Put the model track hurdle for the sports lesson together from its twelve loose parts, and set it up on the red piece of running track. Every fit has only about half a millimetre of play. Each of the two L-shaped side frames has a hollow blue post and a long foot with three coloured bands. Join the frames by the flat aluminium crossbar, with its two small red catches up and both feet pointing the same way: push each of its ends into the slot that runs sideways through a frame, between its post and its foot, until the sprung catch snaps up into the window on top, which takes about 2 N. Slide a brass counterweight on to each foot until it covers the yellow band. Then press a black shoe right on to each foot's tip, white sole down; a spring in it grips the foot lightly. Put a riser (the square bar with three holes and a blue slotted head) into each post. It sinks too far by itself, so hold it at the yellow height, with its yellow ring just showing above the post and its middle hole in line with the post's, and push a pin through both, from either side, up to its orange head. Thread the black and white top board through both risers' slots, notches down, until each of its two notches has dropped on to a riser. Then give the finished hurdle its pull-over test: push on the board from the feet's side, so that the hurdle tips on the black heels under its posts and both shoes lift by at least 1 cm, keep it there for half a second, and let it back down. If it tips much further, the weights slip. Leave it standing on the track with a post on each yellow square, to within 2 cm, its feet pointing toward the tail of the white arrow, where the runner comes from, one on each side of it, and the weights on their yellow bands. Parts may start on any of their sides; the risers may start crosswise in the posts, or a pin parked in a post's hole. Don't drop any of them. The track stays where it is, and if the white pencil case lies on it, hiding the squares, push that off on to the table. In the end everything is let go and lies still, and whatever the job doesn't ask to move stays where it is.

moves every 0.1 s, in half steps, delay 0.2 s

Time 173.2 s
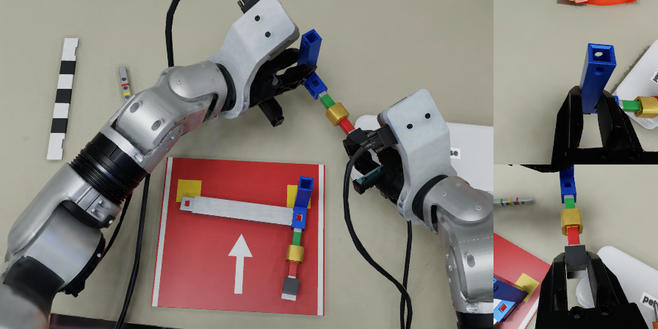C570 R531651315455552572585501553017e554632239 L523647334579541546551497414016e457625278

hold
hold
hold
hold
hold
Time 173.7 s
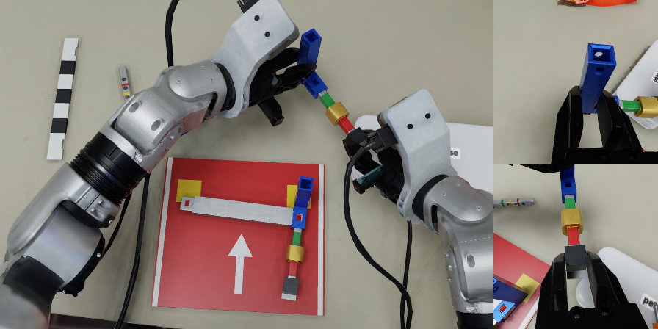C570 R531651315454551572585501553017e554632239 L523647334579541546551497414016e457625278

R500500500500500500515 L500498500
R500500500500500500515
R506486490500500500512
R513472483 L497500503
R510454473498496500500
R501442469498488502500
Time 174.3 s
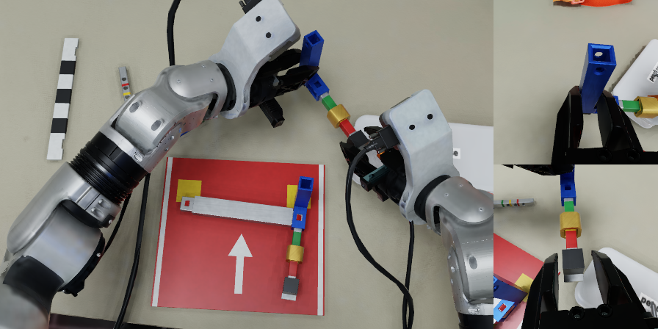C570 R532650315455551573585500553030e555631238 L523646333580540544549497413016e456624278

R492446473500480500512 L472502512
R483450481502474500512 L445502527
R480464486502474500507 L432502534500500498490
R482476485500474500500 L428502508499508496490
R482486485500474500500 L428500481501514496490
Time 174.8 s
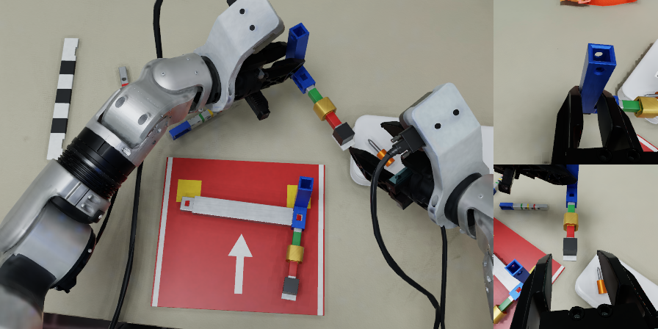C570 R532639310447551568578498562041e559625237 L518646336580541545550498413016e453624278

R485490489500474498500 L433496466502516498490
R485496487499472496500 L445488455503526495490
R485500487499472494500 L444488451501530496490
R487502489499476494500 L450492458502526498490
R484504485497474495500 L453498453501530496490
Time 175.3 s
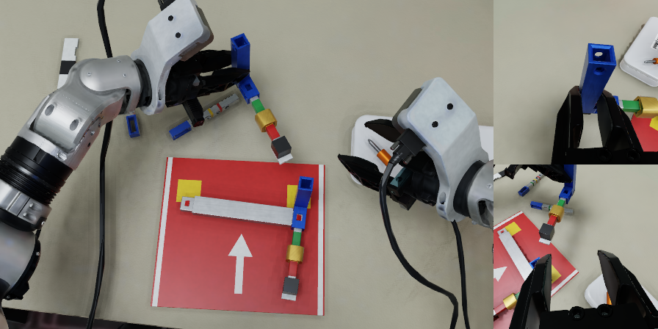C570 R527635307434551556563497577042e560622239 L502647331584540536540498408016e441625275

R482506482497472495500 L449504448501534496490
R487504487497478495500 L457506463502526498490
R487516489495478495500 L458514460500524498490
R485526489495476495500 L458526452500526498490
R485530489495478495500 L452532451500524500490
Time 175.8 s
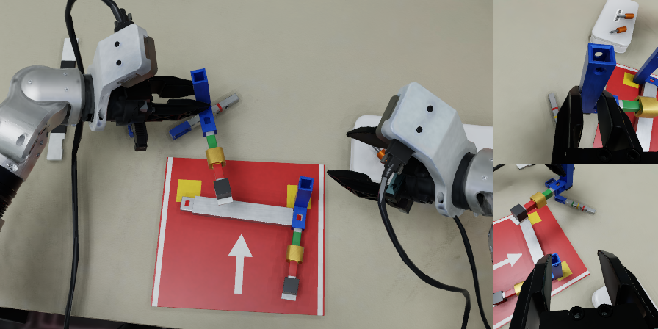C570 R523636304427554541547496588042e560620241 L492648320591539515517498402016e432625271

R490544490495478495500 L456534448500522500490
R492556492494478493500 L458536448500522500490
R495562495494478493500 L458538448500522500490
R499544496497486495500 L468526468502514500490
R500536498497488497500 L473524471500510500490
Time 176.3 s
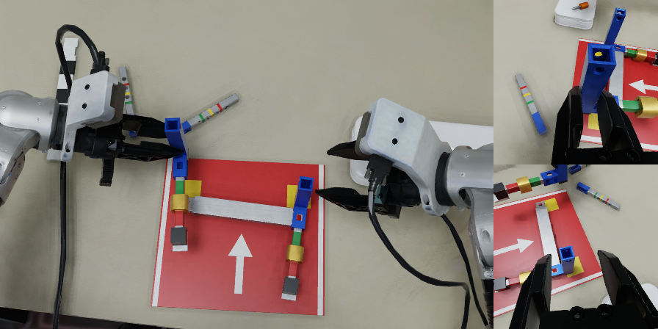C570 R520645301423558526530498595042e557622244 L484654308593537497498498400016e429627267

R500532498497490497500 L475524473498510500490
R500536498497490497500 L475526473498510500490
R502528500498492498500 L479522478498508500490
R500522500498492498500 L482520482
R500518500498494498500e496492511 L482518484497502503490
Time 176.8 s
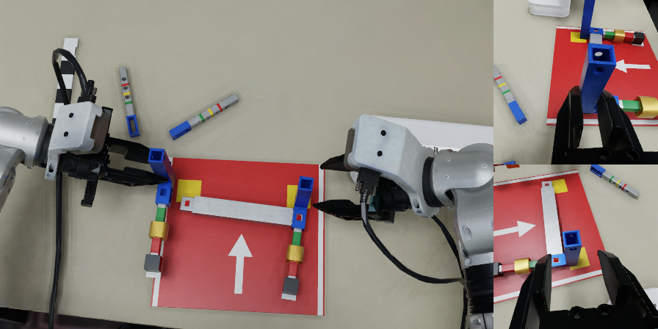C570 R519653300423561518522498598042e554624247 L479658301592537487486499401016e428629265

R500518500e498490509 L482516485497502503490
R498516500498496500500 L482516485498504502490
R496516501 L482518485e494492501
R498512500498496500500 L485518487496502501490e492490502
R498506500 L488512490
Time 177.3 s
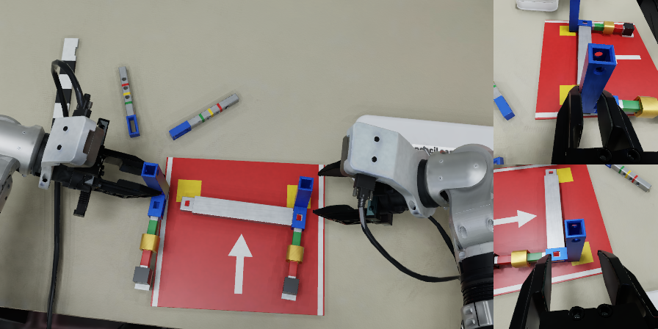C570 R519657300423562514517499599042e553624248 L477661298591537483482500402016e428629265

L493508495
L491506498
L490506500
L490506500
L490506502
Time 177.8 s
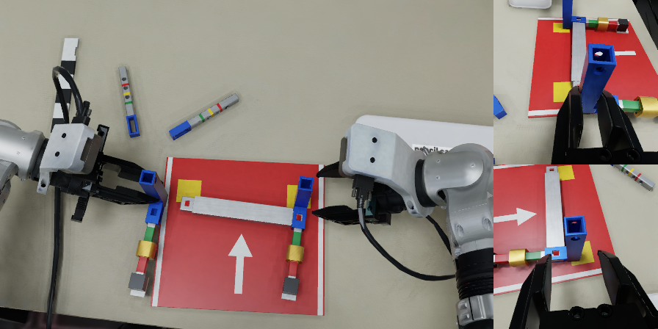C570 R519659300423562513516500599042e552624249 L477662297591537481480499402016e427628265

L494504499
L496504499
hold
hold
hold
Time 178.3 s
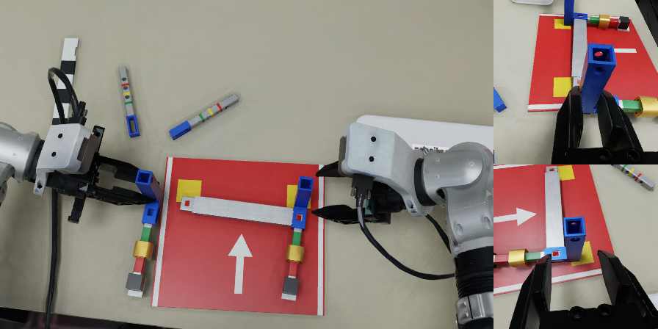C570 R519659300423563512515500599042e552624250 L476662297591537482481498402016e427628265

R492512502
R484522503
R482526504502502498500
R490526502
R492524500
R492520500
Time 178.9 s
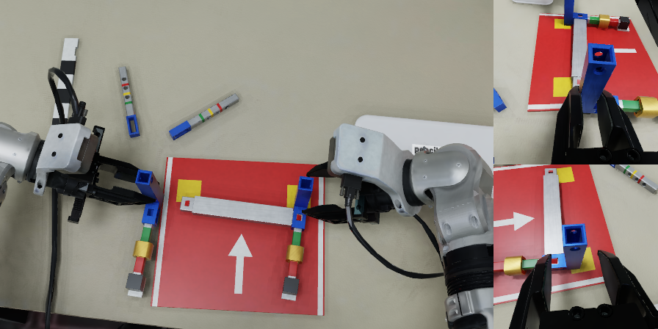C570 R516661301422562513516500599042e550625250 L476662297591537482481498402016e427628265

R494520499
R494520499
R491520498
R495516497
R500512498
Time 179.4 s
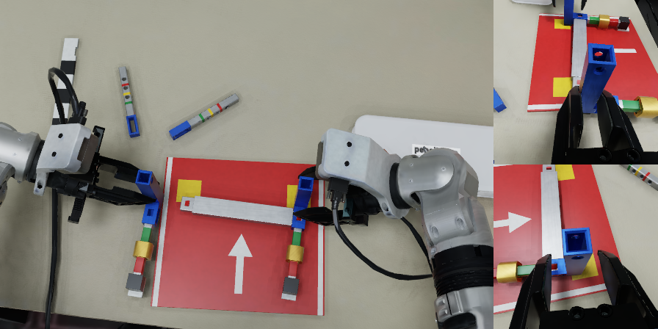C570 R514664301423562513516499599042e549627251 L476662297591537482481498402016e427628265

R500508498
R502508498500500500460
R502506498500500500460
R502506498500500500473
R502506498500500498486
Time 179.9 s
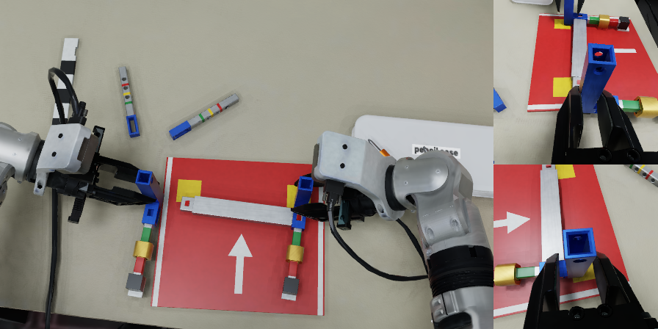C570 R514665301423562513516499599022e548627251 L476662297591537482481498402016e427628265

R502504498500500498486
R500504498500500498486
hold
hold
hold
hold
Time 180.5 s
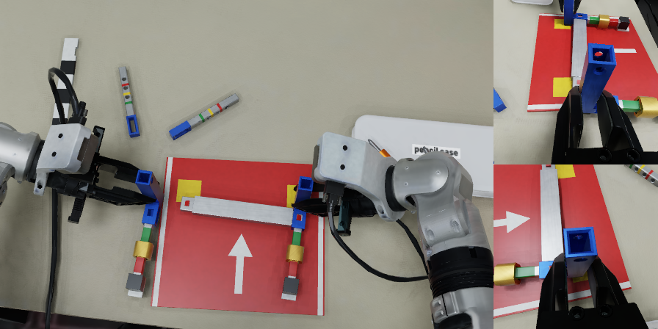C570 R514665301423562514516499599016e549627251 L476662297591537482481498402016e427628265

R499494496 L504502499
R501486494 L508504498
R501482485498500502490 L512504499500500502490
R502482483 L514504499
R500480484 L512506497
R498480490505500505490 L508504498
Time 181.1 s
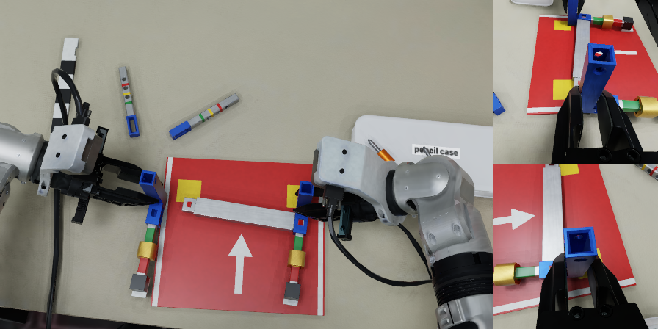C570 R514665299424564513517500599016e550627249 L477663296591537482481498402016e427628265

R498478492505500505490 L508504498
R499478494505500505490 L508504498
R500480492505500505490 L508504498500500502490e497490505
R497480495505500505490 L508504498e497490507
R498480500505500505490 L506500499
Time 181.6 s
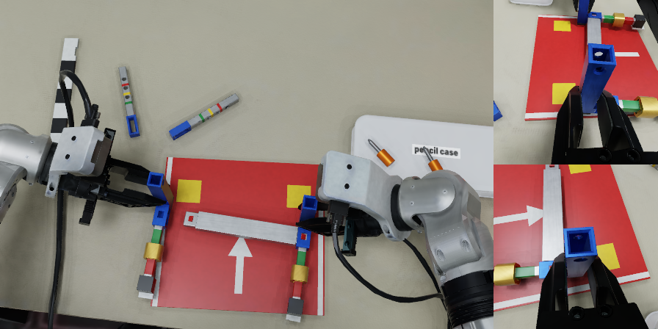C570 R515665295424564512517501599016e553628245 L479663296591538482482498402016e427628265

R497480507505500505490 L504498501
R500484508505500505490 L501496504
R500484508505500505490 L501496504
R500484508505500503490 L501496504
R499488506 L501496504
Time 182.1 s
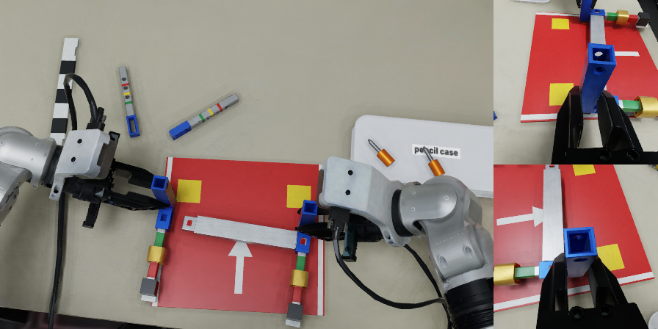C570 R514664294423563513516500599016e554628244 L479664296590538481481497402016e427627265

R499490504
R498494502
hold
hold
hold
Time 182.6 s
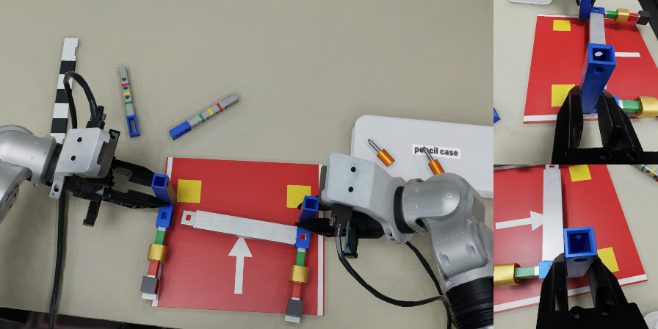C570 R514663294422562514517499599016e555627244 L480664296591538482481498402016e427627266

L505504503502502498490
L510508506501504494490
L508510506499504494490
L503508503
L500504502
L504500499
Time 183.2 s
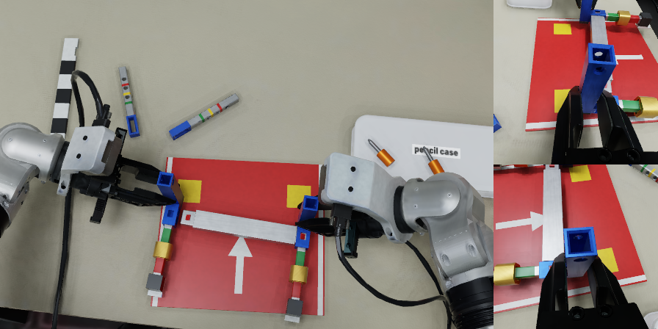C570 R514662295422562514516499599016e555627244 L481665297591536480480498402016e431629267

L506500499
L506500499
L505502497
L509502496
L511502495
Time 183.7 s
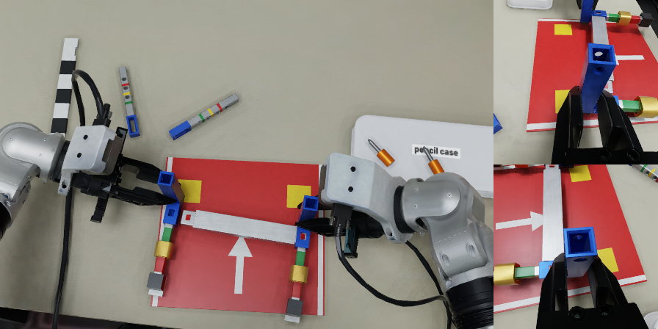C570 R514662294422562514516499599016e555627244 L482664297591535480479499402016e431629267

L507506494
L503506495
L503506495e499494504
L503504495
L503502495
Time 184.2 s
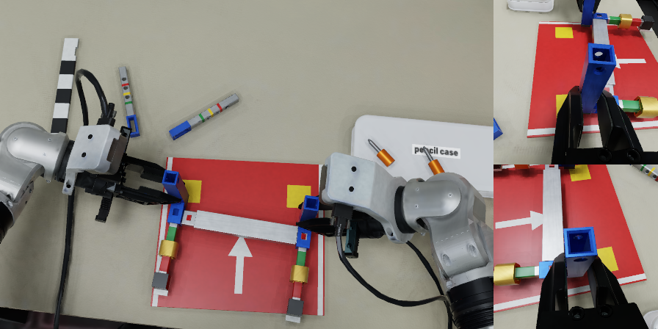C570 R514662294423562514517499599016e555627244 L483664297591536481480499402016e431629267

L501502496
hold
hold
hold
hold
hold
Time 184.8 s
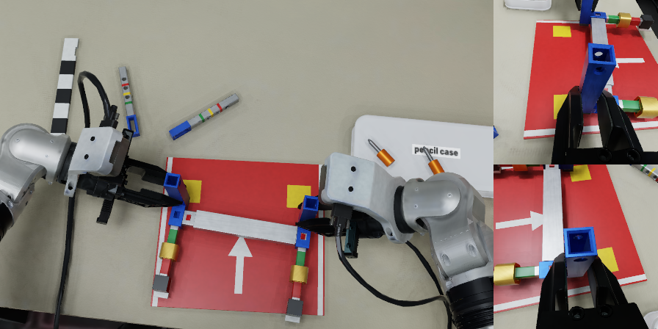C570 R514662294422562514517499599016e555627244 L483665296591536480479498402016e431628268

hold
R500498500 L504500499
R498498500 L510498498502500500490
R496498501500500502490 L516498497
R496498499 L516500497500502500490
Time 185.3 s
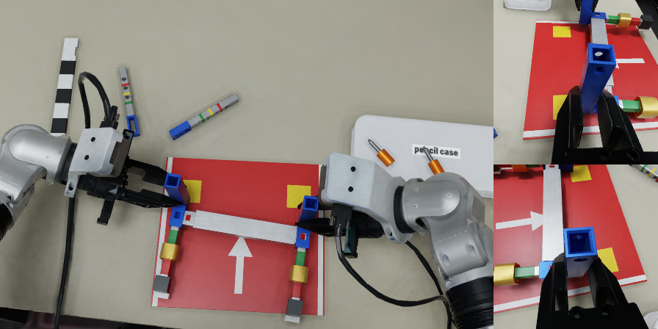C570 R514662295422562514516499599016e555627244 L484664296591535480479499402016e431628268

R496498499 L514500497
R494498499 L514500497
R494498499501498504490 L516500497500500498490
R496498499 L516500497
R494498499 L513498495
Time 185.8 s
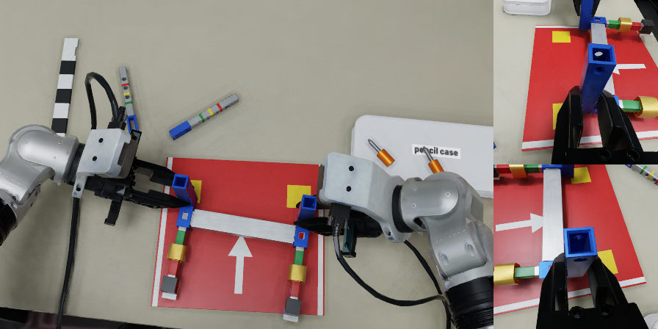C570 R514662295422562514516498599016e555627244 L486664296591535480479499402016e431628268

R492496500 L511498495
R496498499498500502490 L505500497
R502502498498500500490 L502502500500502500490
hold
hold
